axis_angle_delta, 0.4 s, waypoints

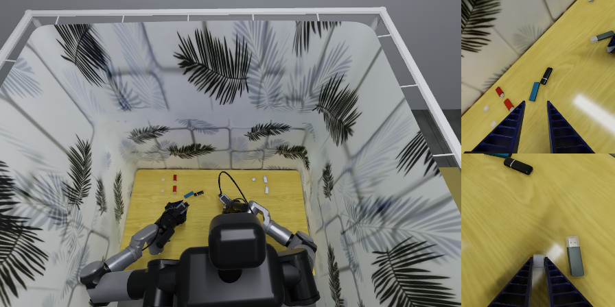R 399 -1 12, 45 44 -78, 70 -71 0, 19. L 400 211 118, 75 -41 -52, -65 -64 -42, 33. Camera -82 0 1422, 51 -4 -86, -7 -100 0

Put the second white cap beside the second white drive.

right position: -0.1 0.0 0.5; gripper: 0.0
left position: 0.0 0.0 0.0; gripper: 3.5
